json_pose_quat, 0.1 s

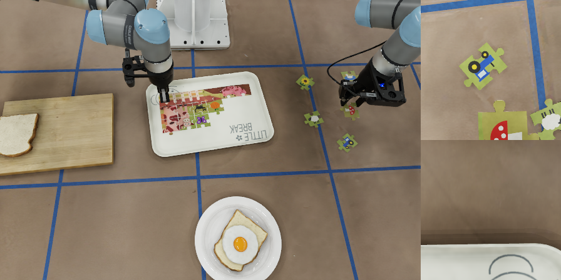R 332 -104 17, 0 -1 -100, -99 -10 0, 0. L 426 458 99, -1 0 -100, -13 -99 0, 45. Camera 852 -40 828, -41 8 -91, 8 100 5
{"right": {"position": [0.332, -0.104, 0.017], "rotation": [0.003, 0.742, -0.671, 0.001], "gripper": 0.000}, "left": {"position": [0.426, 0.458, 0.099], "rotation": [0.002, 0.998, -0.064, -0.003], "gripper": 0.045}}

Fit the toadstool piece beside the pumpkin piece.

{"right": {"position": [0.332, -0.105, 0.017], "rotation": [0.004, 0.741, -0.672, 0.001]}, "left": {"position": [0.423, 0.379, 0.076], "rotation": [-0.003, 0.971, -0.237, -0.005], "gripper": 0.034}}
